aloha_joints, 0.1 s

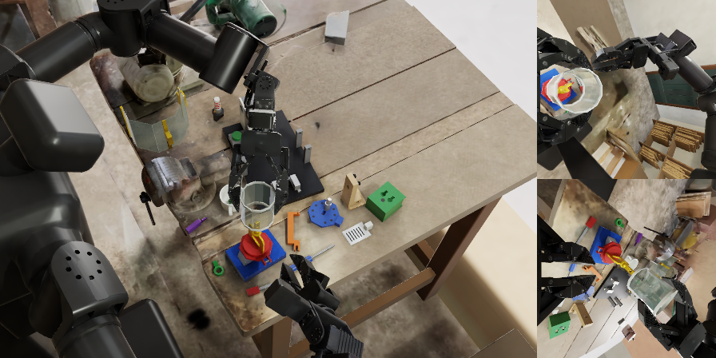R joints -62 -84 85 -93 -27 -45 43, 390 -243 140, 20 84 -51, 83 14 55, 19. L joints -90 23 -83 -91 51 26 -66, 364 -142 233, -44 -64 -63, -83 56 2, 68. Camera 103 -640 1211, 27 47 -84, 87 -49 0
[-1.571, 0.400, -1.457, -1.595, 0.883, 0.447, -1.148, 0.66, -1.080, -1.467, 1.476, -1.630, -0.477, -0.778, 0.743, 0.18]

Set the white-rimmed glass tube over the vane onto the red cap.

[-1.563, 0.385, -1.465, -1.582, 0.869, 0.424, -1.163, 0.27, -1.080, -1.467, 1.476, -1.630, -0.477, -0.778, 0.743, 0.19]
